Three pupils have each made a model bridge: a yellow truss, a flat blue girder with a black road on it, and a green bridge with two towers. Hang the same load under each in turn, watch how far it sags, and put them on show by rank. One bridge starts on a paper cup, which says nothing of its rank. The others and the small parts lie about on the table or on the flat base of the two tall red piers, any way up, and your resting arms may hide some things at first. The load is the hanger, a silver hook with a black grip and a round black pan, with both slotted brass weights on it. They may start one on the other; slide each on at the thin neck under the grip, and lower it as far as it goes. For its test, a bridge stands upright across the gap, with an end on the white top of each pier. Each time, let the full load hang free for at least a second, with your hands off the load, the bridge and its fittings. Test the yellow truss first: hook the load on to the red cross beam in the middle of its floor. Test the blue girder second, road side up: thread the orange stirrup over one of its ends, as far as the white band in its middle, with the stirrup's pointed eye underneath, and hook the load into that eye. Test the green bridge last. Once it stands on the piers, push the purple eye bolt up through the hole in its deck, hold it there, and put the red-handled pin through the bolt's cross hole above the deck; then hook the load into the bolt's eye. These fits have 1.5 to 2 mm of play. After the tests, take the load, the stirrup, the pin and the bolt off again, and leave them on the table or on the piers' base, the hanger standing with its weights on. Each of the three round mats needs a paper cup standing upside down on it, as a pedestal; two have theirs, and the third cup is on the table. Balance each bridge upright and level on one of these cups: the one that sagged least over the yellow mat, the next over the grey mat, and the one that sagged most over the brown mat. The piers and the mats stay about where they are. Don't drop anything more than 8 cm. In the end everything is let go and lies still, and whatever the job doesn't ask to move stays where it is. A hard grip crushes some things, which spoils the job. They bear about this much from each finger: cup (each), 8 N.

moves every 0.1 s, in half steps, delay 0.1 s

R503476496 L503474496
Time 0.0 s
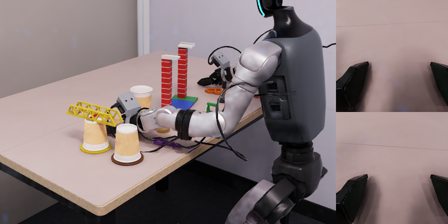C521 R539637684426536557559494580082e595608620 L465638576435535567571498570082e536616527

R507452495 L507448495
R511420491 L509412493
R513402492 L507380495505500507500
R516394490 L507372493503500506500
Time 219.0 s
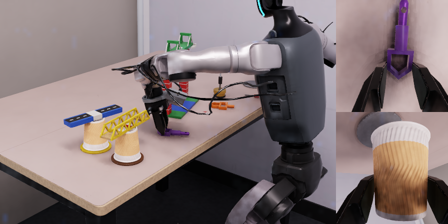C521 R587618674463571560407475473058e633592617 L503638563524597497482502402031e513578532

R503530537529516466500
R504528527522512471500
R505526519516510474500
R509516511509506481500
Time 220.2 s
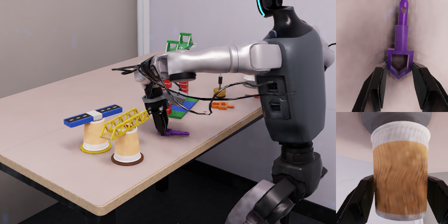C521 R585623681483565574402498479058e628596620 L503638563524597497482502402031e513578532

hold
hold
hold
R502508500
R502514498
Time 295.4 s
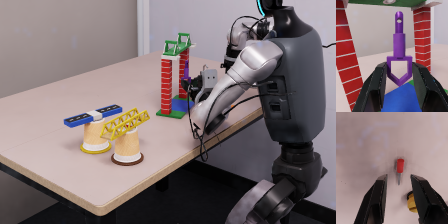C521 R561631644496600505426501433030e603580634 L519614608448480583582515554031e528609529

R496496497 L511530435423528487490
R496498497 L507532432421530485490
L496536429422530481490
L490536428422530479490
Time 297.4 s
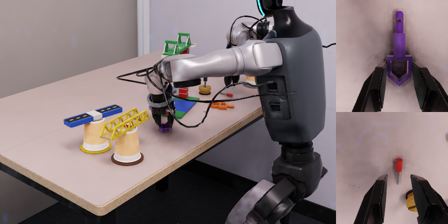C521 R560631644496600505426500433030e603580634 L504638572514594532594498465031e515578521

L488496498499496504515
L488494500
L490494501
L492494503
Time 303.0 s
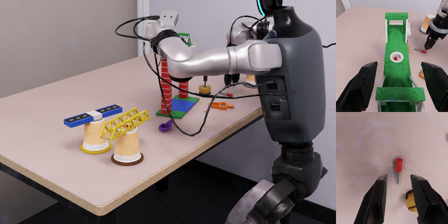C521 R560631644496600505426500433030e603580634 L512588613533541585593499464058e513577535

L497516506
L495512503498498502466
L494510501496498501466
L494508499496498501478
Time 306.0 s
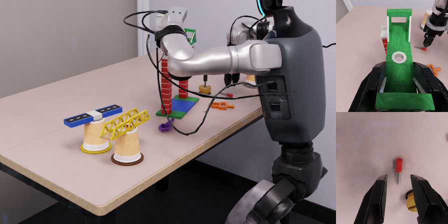C521 R560631644496600505426500433030e603580634 L517585609529544585592510463036e514576530

L579482456540524532490
L572492460542524534490
R497488490489508507500 L559516468541522536490
R495476477478514513500 L546530472541520538490
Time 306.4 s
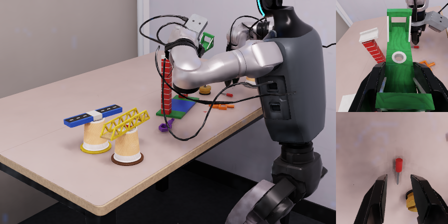C521 R560631644496600504426500433030e603580634 L527589601531536588586530458036e517580517

R487458462458526524500 L535554483541518542490
R480450453447532533500 L522570487538514544490e530564474
R473446448438536538508 L508580497533510541490e525572493
R471444449436538540508 L493578505527506538490
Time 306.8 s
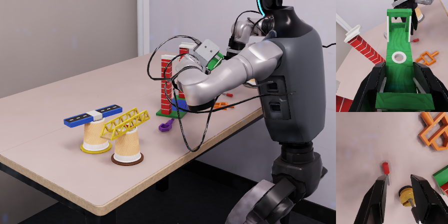C521 R559626639485598488419481444030e606578634 L532601597530527591576551460036e522587510

R467444449436538540513 L487558508520506531490
R465442449436540538509 L491548507511506520490
R461444444438538538513 L497520504507506511490
R460446442438538536509 L504502503505504505490
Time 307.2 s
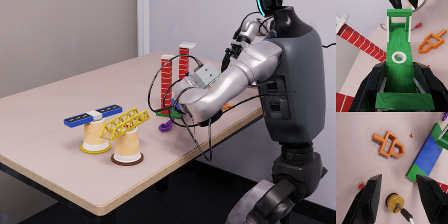C521 R555618630460583460417449478044e613576633 L529614598526522594565568466036e525597511

R461456444447532533514 L506492499504504501490
R461462446451528530510 L508488501504504499490
R466472453460524523505 L508488501504504499490
R470480457467522520500 L510488501504504499490
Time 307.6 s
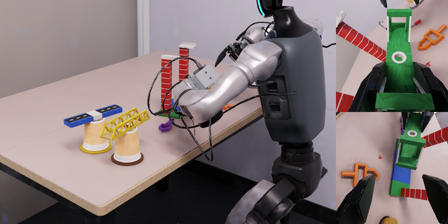C521 R549611619436555447428432517061e618576631 L528616598526523594563569466036e525597511

R478486469476516515500 L508488501504504499490
R483492475482512512500 L506490501
R490494486489506507500 L502492500
R495498493496504501500 L500494502
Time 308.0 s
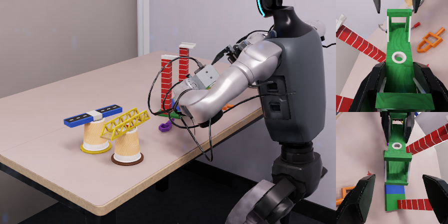C521 R545609614427542446436430532061e620577630 L529615598528522594563570465036e525597511

L500496502
hold
hold
hold
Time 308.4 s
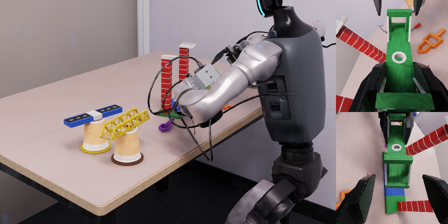C521 R544609613426541447437430534061e620578630 L529615598528521594563570466036e525597511

hold
hold
hold
R489506492498500502500
R476514485
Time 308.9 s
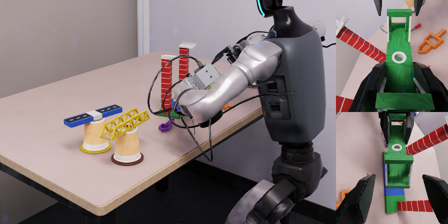C521 R544609613426541447437430534061e620578630 L529615599528521594563570466036e525597512

R469520479498498502500
R474524480
R484520488
R487518490
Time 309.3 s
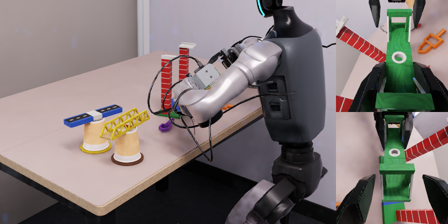C521 R539611610425538446438430536061e617583631 L529615599528521594563570466036e525597512

R488512488
R486512488
R491508491
R491508491
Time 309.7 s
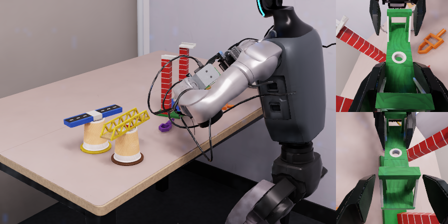C521 R537613609425539446438430536061e615585631 L529615599528521594563570466036e525597512

R491508491
R488510486
R491508489
R495506491500498500463
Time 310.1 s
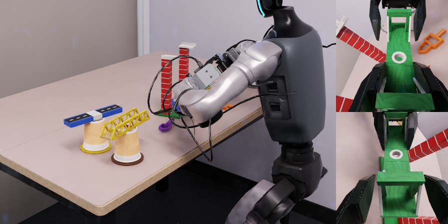C521 R535614608425539446438430536061e614586631 L529615599528521594563570466036e525597512

R499502496500498500463
R499500496500498500475
R499500496500498500489
R499500496500498500489
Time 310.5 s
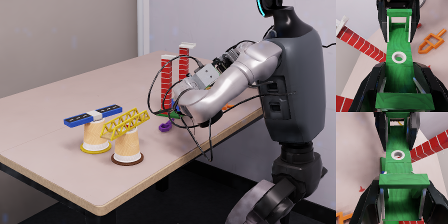C521 R535614607426540446437431536036e614587631 L529615599527521594563570466036e525597512

R499500496500498500489
hold
hold
hold
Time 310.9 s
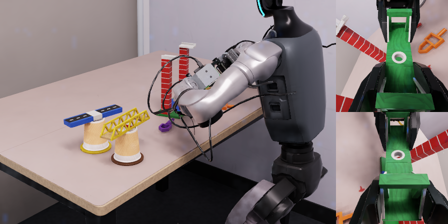C521 R535614607426540446437431535036e613587631 L529615599527521594563570466036e525597512

hold
L502500498500502500526
L502500498500502500526
L498502500500500500518
L496502499
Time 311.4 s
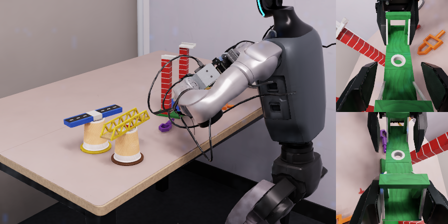C521 R535614607426539445437431535036e613587631 L530614598529521594563570465059e525597512

L496502499
hold
hold
L493498481
L487492462
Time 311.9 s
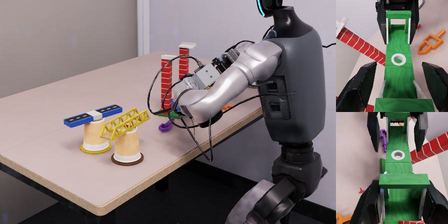C521 R535614607426539445437431535036e613587631 L529615598528521594563570466060e525597511

L483486447
L484480443
L482478453500498498511
L482476467496496497511
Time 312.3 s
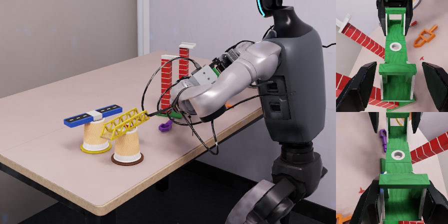C521 R535614607426539445437431535036e613587631 L526613589528523593563569465062e527591505

L473470474493496491514
L470466472488496484508
R516486518493504507490 L458462456491496479508
R529474536484506512490 L451462443495498479500
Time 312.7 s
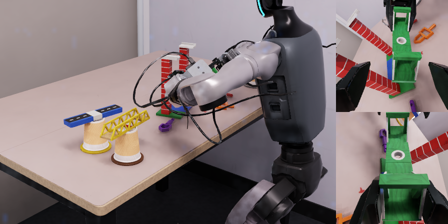C521 R535614607426540445437431535036e614587631 L522609583527527592567564462078e527583503

R547452567469514522490 L457468446501500482500
R553432586457520532490 L466476455504500488500
R558426603447528535490 L479486475503498494500
R557424611442530536490 L488494486
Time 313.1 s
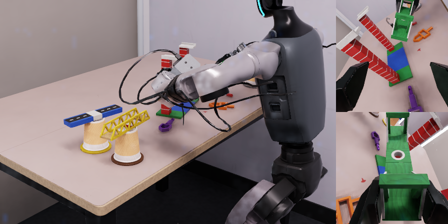C521 R543610616420526446445433549036e619585629 L516605575530525592572557461081e528578501

R558428619437538532490 L495498495
R560436623432542527490 L494500497
R562446622427546516490 L494500497
R560448619428548510490 L494500497
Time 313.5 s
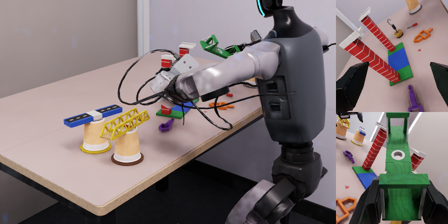C521 R554598637408491462470453583036e623585627 L516604574530524592573556461081e528578501

R559452611429550502490 L496500497
R558452603429548500490
R553462586440542498490
R544470573450538497490e527456480
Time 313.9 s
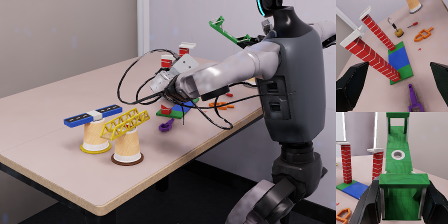C521 R565592655401484496497493600036e629577624 L515604574530524592573556462081e528578501

R544478561460534494490e532472472
R542476558465532491490
R553484558468538481490
R562498559467542473490
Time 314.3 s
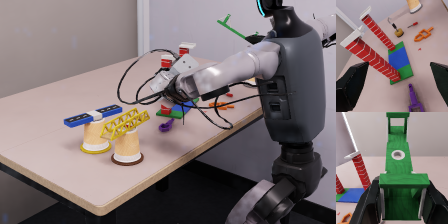C521 R574592665402496522520520596036e635570620 L515604574530524592573556462081e528578501

R566524550479546461490
R567544544491548450490
R559572524504544442490e524498469
R550582515512538441490e519508478
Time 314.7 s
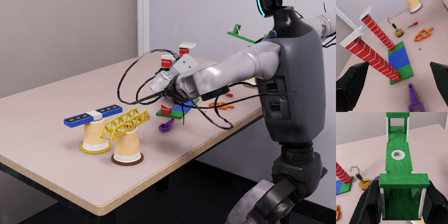C521 R586600672415526546552523582036e638564615 L515604574530524592573556462081e528578501

R538572505513526453490
R532562500507518463490
R522534501505510480490
R518516502503506490490
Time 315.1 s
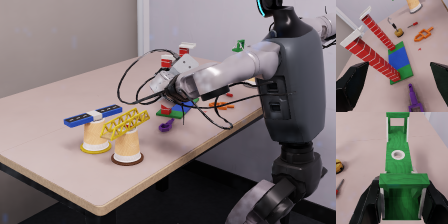C521 R590610673431542559566504575036e640565613 L515604574530524592573556462081e528578501

R516508502
R514504504
R514504504
R514504504
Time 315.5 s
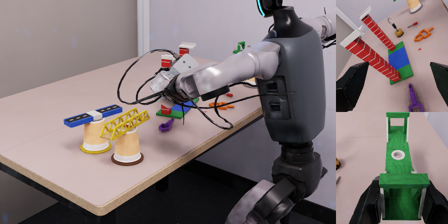C521 R591611673432543559567503575036e640565613 L515604574530524592573556462081e528578501

R512502504
R508502503
R504500501
R502500500
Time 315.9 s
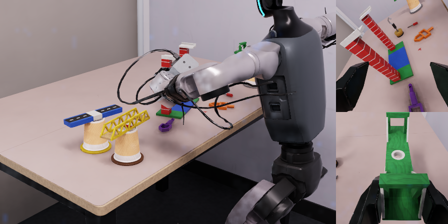C521 R592612673433543560567502574036e640565613 L515604574530524592573556462081e528578501

hold
hold
hold
R500506500
R502512500
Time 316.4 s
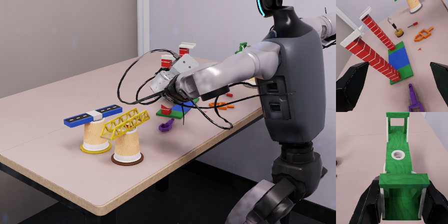C521 R592612673433544561568501574036e640565613 L515604574530524592573556462081e528578501

R504520499
R506522497
R505522497
R504522499
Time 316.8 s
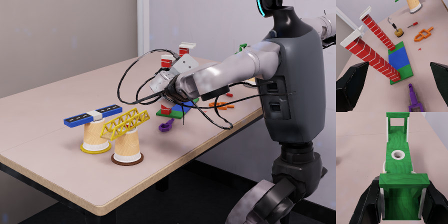C521 R592614673433542561568502574036e640566613 L515604574530524592573556462081e528578501

R502522498
R504516499
R505510497
R502506498498500500522
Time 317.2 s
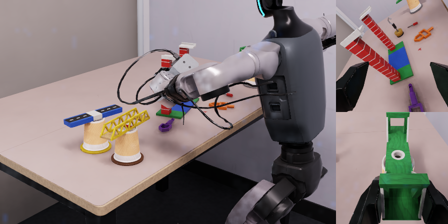C521 R593616673433542561568502574036e640568614 L515604574530524592573556462081e528578501

R500504498500500500522
R500504498498500500516
R502504498
R500504498
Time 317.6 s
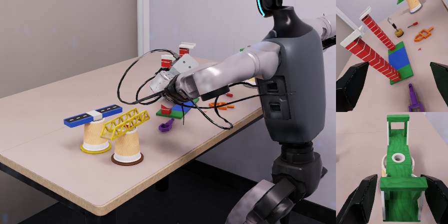C521 R593616673433542561568502573056e640568614 L515604574530524592573556462081e528578501

hold
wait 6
R511484491500500500525
R521466483500500500525
R521444479504500503515
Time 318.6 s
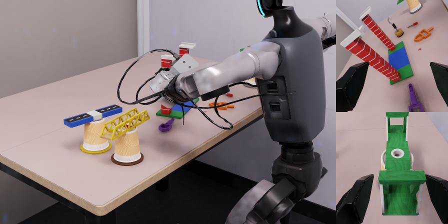C521 R595617672434545561568501573072e640566613 L515604574530524592573556462081e528578501

R511428479505496507500
R513426478505496505500
R515428476505496505500
R513438480506496503500
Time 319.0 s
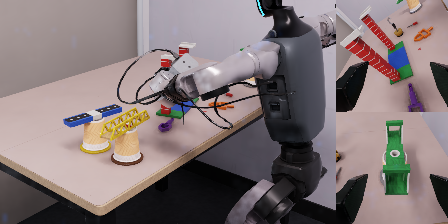C521 R600609668435545561569502572080e644561606 L515604574530524592573556462081e528578501

R510448483506496503500
R505468491
R503480496
R500492500
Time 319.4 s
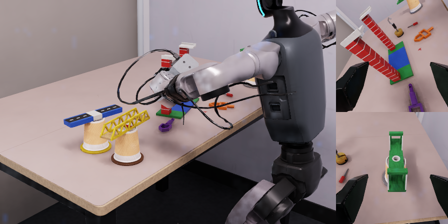C521 R602601664433543560567501574080e645557600 L515604574530524592573556462081e528578501

R502494500
R504494503
R504494503
R504496503
hold
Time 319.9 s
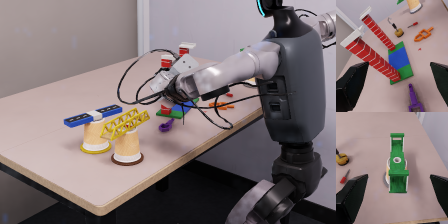C521 R602600664433543560567501574080e645557599 L515604574530524592573556462081e528578501

hold
hold
hold
hold
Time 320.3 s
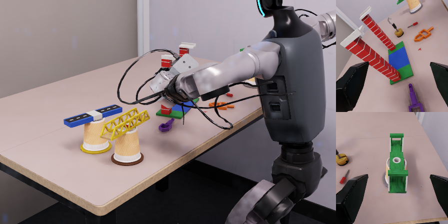C521 R602600664433542561567501574080e645557599 L515604574530524592573556462081e528578501

hold
hold
hold
hold
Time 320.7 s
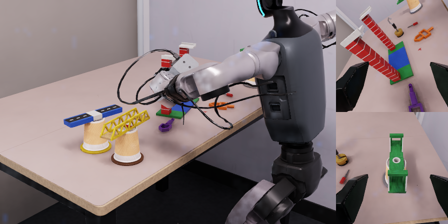C521 R602600665433542561567501574080e645557599 L515604574530524592573556462081e528578501

hold
hold
hold
hold
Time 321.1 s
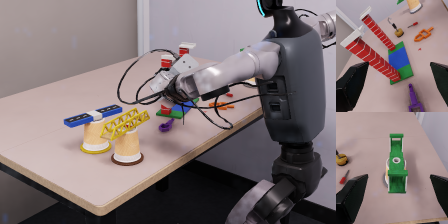C521 R602600665433542561567501574080e645557599 L515604574530524592573556462081e528578501

done
